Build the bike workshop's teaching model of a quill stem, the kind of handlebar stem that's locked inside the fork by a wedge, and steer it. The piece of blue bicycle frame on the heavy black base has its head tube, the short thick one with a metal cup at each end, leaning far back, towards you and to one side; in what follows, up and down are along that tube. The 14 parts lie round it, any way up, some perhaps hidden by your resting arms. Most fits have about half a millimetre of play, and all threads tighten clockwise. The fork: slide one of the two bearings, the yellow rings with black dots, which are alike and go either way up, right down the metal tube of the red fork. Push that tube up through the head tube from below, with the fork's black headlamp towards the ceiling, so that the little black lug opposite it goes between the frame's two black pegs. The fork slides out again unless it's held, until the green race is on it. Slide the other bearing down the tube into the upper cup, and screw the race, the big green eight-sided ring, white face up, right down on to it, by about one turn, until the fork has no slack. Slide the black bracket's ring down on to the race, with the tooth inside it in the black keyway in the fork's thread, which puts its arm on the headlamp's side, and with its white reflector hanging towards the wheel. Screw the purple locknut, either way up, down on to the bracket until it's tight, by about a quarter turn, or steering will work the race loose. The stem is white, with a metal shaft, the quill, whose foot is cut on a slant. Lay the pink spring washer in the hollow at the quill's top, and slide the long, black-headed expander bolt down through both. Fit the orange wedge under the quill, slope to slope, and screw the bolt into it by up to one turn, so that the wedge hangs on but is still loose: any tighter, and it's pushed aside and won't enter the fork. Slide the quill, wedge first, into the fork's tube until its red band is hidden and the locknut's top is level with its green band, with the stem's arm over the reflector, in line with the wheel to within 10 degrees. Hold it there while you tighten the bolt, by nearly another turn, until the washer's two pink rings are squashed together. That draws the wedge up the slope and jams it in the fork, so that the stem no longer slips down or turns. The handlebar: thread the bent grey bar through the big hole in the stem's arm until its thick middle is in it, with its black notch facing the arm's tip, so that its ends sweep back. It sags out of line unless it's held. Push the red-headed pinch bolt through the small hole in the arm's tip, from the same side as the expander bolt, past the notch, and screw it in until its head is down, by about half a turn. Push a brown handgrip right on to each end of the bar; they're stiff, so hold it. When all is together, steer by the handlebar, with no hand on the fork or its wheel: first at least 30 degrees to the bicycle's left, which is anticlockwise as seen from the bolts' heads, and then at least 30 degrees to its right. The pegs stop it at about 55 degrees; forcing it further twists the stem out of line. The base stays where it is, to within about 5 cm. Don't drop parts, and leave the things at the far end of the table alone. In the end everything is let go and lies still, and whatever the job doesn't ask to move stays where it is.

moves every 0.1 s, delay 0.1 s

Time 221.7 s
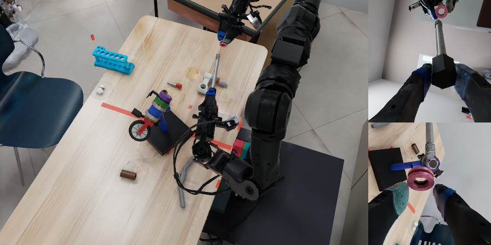C556 R528734485458537417459411482025e598692511 L521743446517472594506596528021e550739362

R494500486501498503490
R497498494
R498498500
R498498500
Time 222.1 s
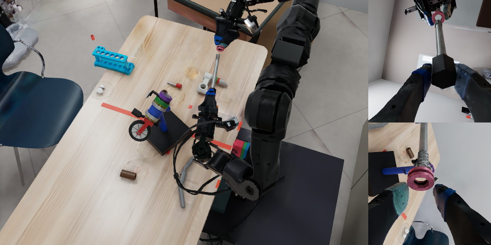C556 R527734481459536416461410481025e597695511 L521743446517472594506596527021e550740362

R498498501
R499498501
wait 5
R499501498
R498502495501501500490
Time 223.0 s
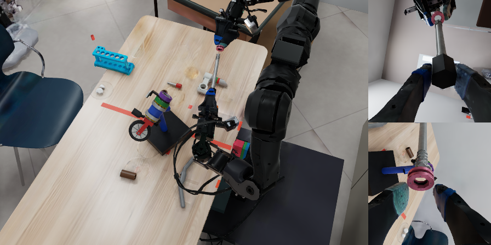C556 R527734481458536417461410480025e597694511 L521743446517472594506596528021e550740362

R498502494
R500503493
R500504493
R500503494
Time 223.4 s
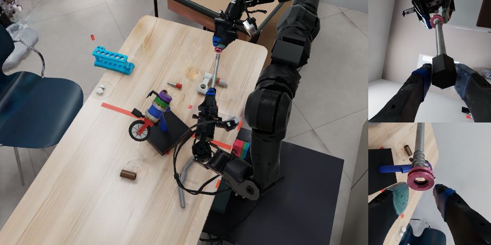C556 R525734480457537418462410479025e597694511 L521743446517472594506596528021e550740362

R501503496
R501502498
R501502498
R501502498
